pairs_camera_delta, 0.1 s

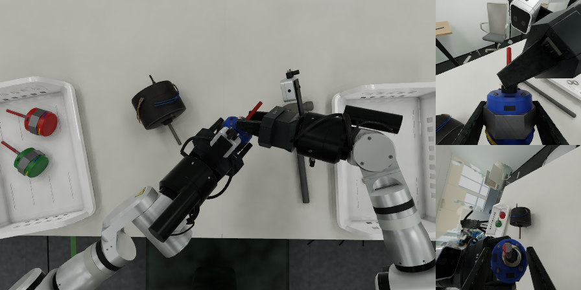R 64 -50 662, -89 -25 38, 44 -34 83, 55. L 30 -17 686, 58 -63 52, 75 66 -4, 70. Camera 896, -1 -1 -100

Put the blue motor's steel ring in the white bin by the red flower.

R: position x=-4 y=-1 z=+1 rotation rx=+0.0 ry=-0.1 rz=+0.0 grip=-37 | L: position x=+0 y=+0 z=+0 rotation rx=-0.1 ry=+0.0 rz=+0.0 grip=-15
